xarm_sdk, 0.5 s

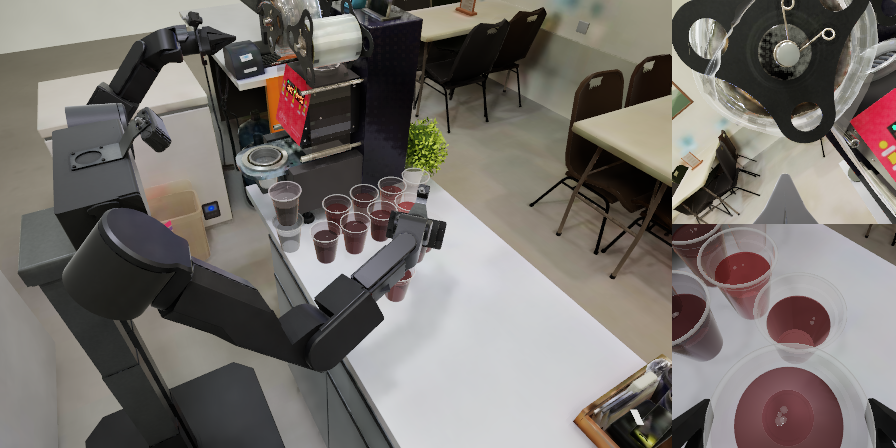R 626 -85 148, 56 51 -66, 67 -74 1, 87. L 378 491 488, 99 -16 0, -13 -79 -61, 0. Camera 69 -706 882, 35 66 -66, 89 -46 0
right.set_servo_cartesian([626.2, -85.4, 148.3, 179.5, -48.8, 42.7])
right.set_gripper_position(739)
left.set_servo_cartesian([378.5, 491.3, 488.1, -90.3, -52.7, -99.0])
left.set_gripper_position(0)

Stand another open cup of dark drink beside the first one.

right.set_servo_cartesian([647.0, -152.8, 141.1, 179.8, -47.8, 42.0])
right.set_gripper_position(718)
left.set_servo_cartesian([378.6, 491.4, 487.8, -90.3, -52.7, -99.0])
